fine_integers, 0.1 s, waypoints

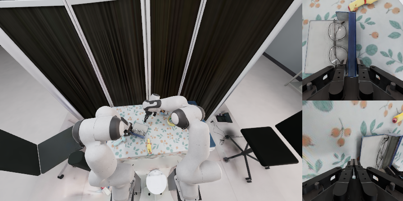R 517 75 50, -34 36 -87, -85 29 45, 1. L 387 212 44, -5 -40 -91, -92 37 -11, 19. Camera -95 15 1133, 64 -1 -77, -3 -100 -2
51672,7545,5039,16546,-24527,-7759,148,38664,21216,4375,15633,-23637,4597,1875

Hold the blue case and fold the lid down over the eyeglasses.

50773,7961,4020,16581,-24468,-7753,45,37825,21697,4803,15607,-24563,6704,0
